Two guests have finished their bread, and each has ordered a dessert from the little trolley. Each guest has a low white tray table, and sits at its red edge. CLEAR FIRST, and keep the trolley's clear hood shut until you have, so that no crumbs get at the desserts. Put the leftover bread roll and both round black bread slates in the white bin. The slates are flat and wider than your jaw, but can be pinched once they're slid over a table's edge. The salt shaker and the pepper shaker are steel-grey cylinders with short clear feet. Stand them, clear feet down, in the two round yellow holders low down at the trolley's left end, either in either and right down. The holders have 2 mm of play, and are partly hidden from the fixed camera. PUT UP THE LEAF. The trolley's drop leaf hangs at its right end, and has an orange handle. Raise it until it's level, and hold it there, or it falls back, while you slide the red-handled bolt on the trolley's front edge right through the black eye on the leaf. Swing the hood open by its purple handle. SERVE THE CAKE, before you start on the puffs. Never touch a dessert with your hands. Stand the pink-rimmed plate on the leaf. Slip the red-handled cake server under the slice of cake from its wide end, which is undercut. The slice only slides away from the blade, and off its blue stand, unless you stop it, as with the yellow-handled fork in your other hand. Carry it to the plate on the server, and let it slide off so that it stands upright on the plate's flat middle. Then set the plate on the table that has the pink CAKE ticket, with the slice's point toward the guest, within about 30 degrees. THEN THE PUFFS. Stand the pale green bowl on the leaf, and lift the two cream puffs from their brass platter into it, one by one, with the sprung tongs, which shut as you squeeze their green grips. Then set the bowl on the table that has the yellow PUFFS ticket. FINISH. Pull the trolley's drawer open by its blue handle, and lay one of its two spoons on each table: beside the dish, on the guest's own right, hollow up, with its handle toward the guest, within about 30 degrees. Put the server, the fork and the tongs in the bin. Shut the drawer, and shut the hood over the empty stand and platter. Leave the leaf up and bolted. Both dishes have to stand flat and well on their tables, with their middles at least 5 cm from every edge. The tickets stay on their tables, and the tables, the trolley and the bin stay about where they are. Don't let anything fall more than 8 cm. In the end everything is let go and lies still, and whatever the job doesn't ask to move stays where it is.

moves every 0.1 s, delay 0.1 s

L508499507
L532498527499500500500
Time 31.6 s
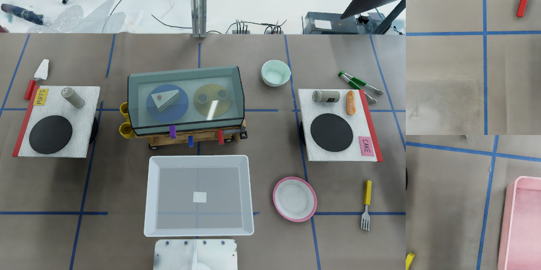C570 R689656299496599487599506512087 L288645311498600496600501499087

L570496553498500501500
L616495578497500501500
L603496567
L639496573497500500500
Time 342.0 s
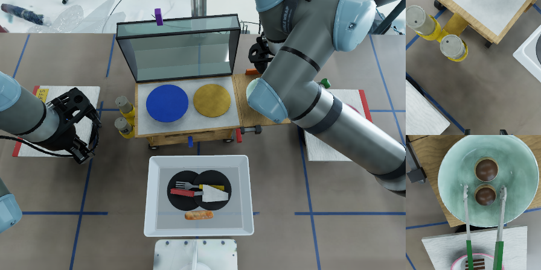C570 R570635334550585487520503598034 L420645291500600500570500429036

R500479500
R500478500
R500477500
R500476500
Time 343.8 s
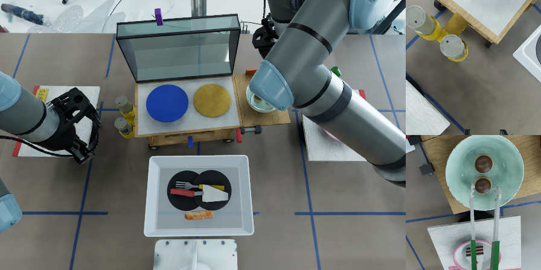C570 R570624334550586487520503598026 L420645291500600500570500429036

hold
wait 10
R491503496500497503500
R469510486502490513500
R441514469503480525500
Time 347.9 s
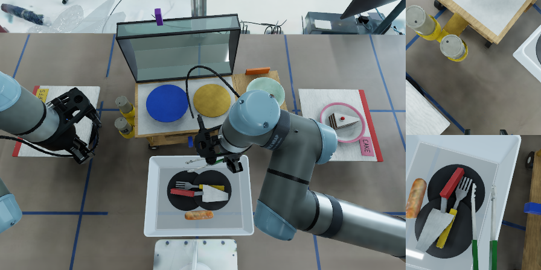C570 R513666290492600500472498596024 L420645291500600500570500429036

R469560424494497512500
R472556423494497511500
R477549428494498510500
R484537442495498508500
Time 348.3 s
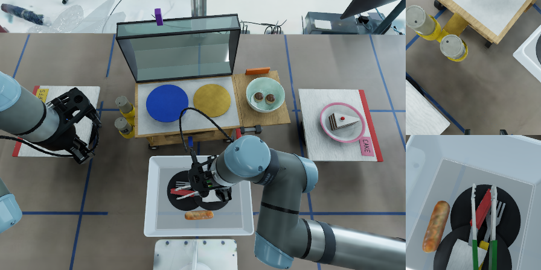C570 R505680272482598495470499595024 L420645291500600500570500429036

R490525461497499505500
R495515477498500503500
R498508488
R499504494
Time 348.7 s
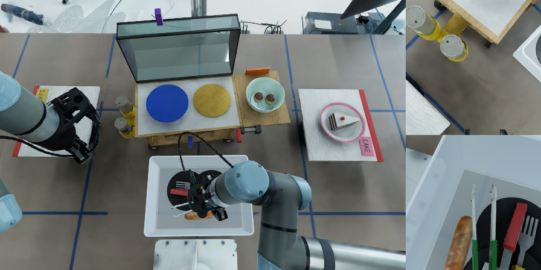C570 R502687262477597492469500595024 L420645291500600500570500429036

R500502497
R500501498
R501501499
hold
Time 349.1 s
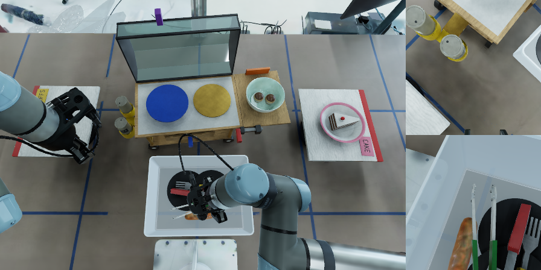C570 R501688260476597492469500595024 L420645291500600500570500429036

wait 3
R500506501
R500512501
R499517501
R499521500
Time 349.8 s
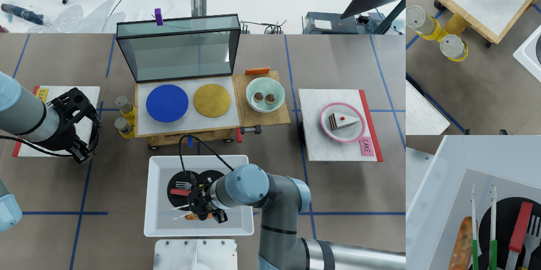C570 R502690260476597492469500595024 L420645291500600500570500429036

R499518500
R499513500
R499507500
R499503500500500500531
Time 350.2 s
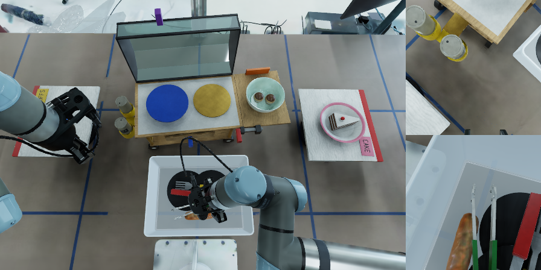C570 R502694260476597492469500595024 L420645291500600500570500429036

R499501500500500501531
R499500500500500500531
R499500500500500500531
R500500500500500500520
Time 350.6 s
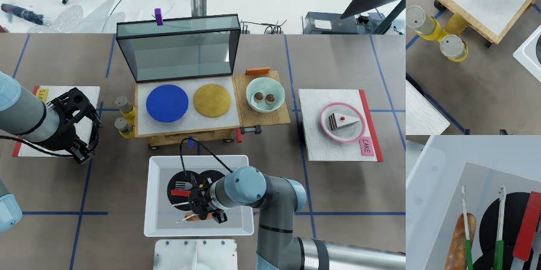C570 R502695260476597492469500595043 L420645291500600500570500429036

R500499500500500500505
hold
hold
hold
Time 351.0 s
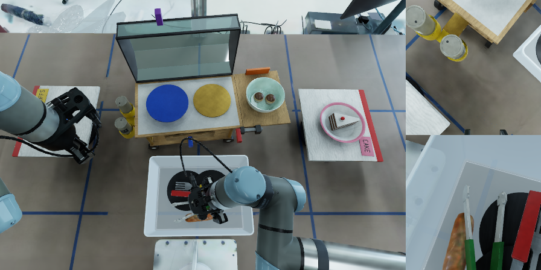C570 R502695260476597492469500595055 L420645291500600500570500429036

hold
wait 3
R500495500
R500489500
R500483500
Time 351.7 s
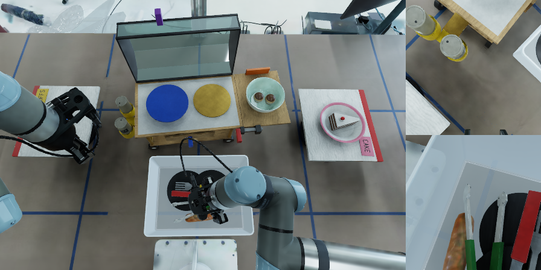C570 R502694260476597492469500595056 L420645291500600500570500429036

R500479500
R500477501
R500479501
R500479501
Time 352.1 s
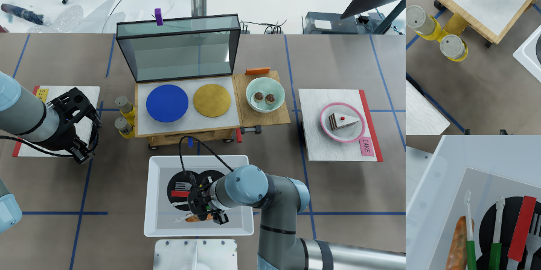C570 R502689260476597492469500595056 L420645291500600500570500429036

R500478501
R500477501
R500475501
R499475501
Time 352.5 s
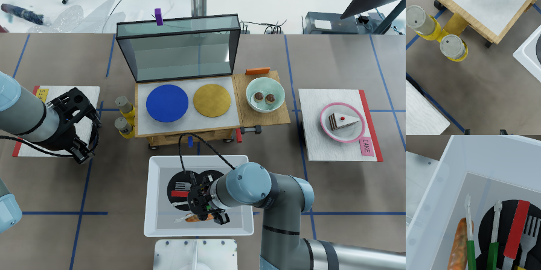C570 R502684260476597492469500595056 L420645291500600500570500429036

R499478501
R499484501
R499490501
R499494501
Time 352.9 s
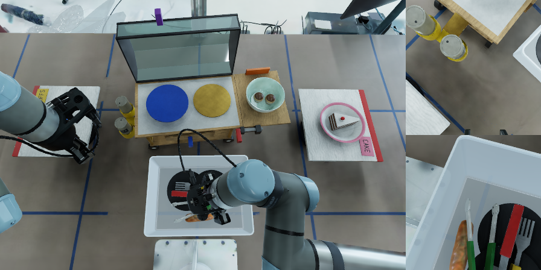C570 R502679260476597492469500595056 L420645291500600500570500429036

R499497501
R499498501
hold
hold
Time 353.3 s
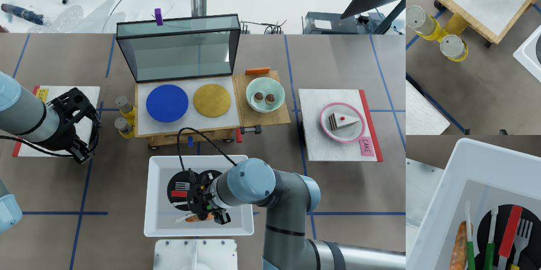C570 R502678260476597492469500595056 L420645291500600500570500429036

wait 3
R515500506500501499500
R551495521500506497500
R597486536500512495500
R635473545500518493500
R617475537500516494500
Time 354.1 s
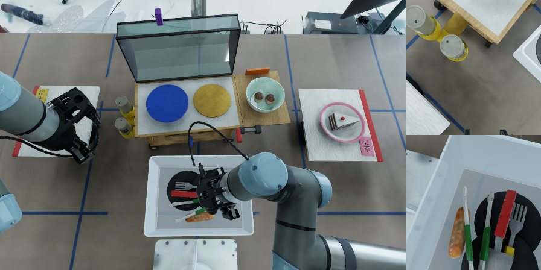C570 R512677265478597493473501596056 L420645291500600500570500429036

R619468532500517494500
R597470522500514495500
R570476515500510496500
R545484508500506497500
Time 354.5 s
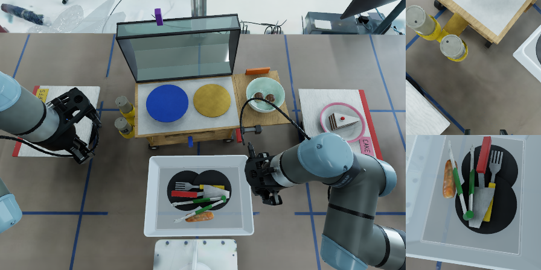C570 R540670273482598496486502599056 L420645291500600500570500429036

R524491504499504498500
R512495501
R506498500
R503499500
